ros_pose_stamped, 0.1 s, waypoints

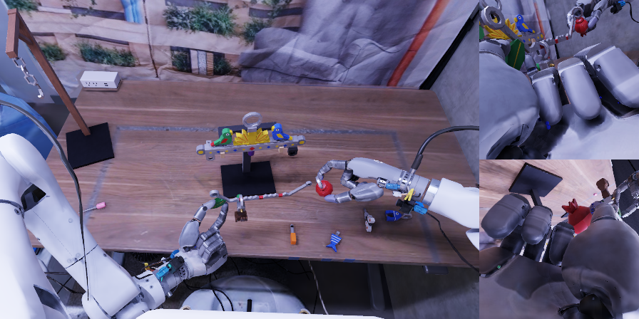R 415 -174 232, -20 72 -66, -95 -30 -4, 36, tips -51 -142 240, -49 -189 241, -19 -135 143, 4 -133 146, 21 -137 140. L 365 81 222, 58 -46 67, 15 -75 -65, 22, tips -78 151 215, -80 184 217, -35 141 113, -14 141 110, 7 145 107. Camera 30 10 881, 58 4 -81, 6 -100 0
right_pose: {position: {x: 0.4148, y: -0.1739, z: 0.2321}, orientation: {x: -0.741, y: 0.532, z: 0.320, w: 0.255}}
right_gripper: {position: 0.0359}
right_thumb: {thumb_x: -0.0513, thumb_y: -0.1421, thumb_z: 0.2401}
right_index: {index_x: -0.0489, index_y: -0.1890, index_z: 0.2406}
right_middle: {middle_x: -0.0188, middle_y: -0.1352, middle_z: 0.1433}
right_ring: {ring_x: 0.0043, ring_y: -0.1326, ring_z: 0.1461}
right_little: {little_x: 0.0212, little_y: -0.1368, little_z: 0.1397}
left_pose: {position: {x: 0.3645, y: 0.0806, z: 0.2220}, orientation: {x: -0.265, y: 0.309, z: -0.897, w: 0.172}}
left_gripper: {position: 0.0219}
left_thumb: {thumb_x: -0.0784, thumb_y: 0.1508, thumb_z: 0.2150}
left_index: {index_x: -0.0799, index_y: 0.1839, index_z: 0.2166}
left_middle: {middle_x: -0.0350, middle_y: 0.1415, middle_z: 0.1134}
left_ring: {ring_x: -0.0136, ring_y: 0.1413, ring_z: 0.1096}
left_little: {little_x: 0.0071, little_y: 0.1451, little_z: 0.1073}

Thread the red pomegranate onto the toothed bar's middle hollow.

right_pose: {position: {x: 0.4187, y: -0.1678, z: 0.2326}, orientation: {x: -0.738, y: 0.532, z: 0.324, w: 0.258}}
right_gripper: {position: 0.0000}
right_thumb: {thumb_x: -0.0515, thumb_y: -0.1417, thumb_z: 0.2402}
right_index: {index_x: -0.0490, index_y: -0.1894, index_z: 0.2407}
right_middle: {middle_x: -0.0188, middle_y: -0.1351, middle_z: 0.1434}
right_ring: {ring_x: 0.0043, ring_y: -0.1326, ring_z: 0.1462}
left_pose: {position: {x: 0.3641, y: 0.0809, z: 0.2224}, orientation: {x: -0.263, y: 0.308, z: -0.899, w: 0.167}}
left_gripper: {position: 0.0000}
left_thumb: {thumb_x: -0.0787, thumb_y: 0.1502, thumb_z: 0.2152}
left_index: {index_x: -0.0802, index_y: 0.1847, index_z: 0.2167}
left_ring: {ring_x: -0.0136, ring_y: 0.1413, ring_z: 0.1095}
left_little: {little_x: 0.0071, little_y: 0.1452, little_z: 0.1071}
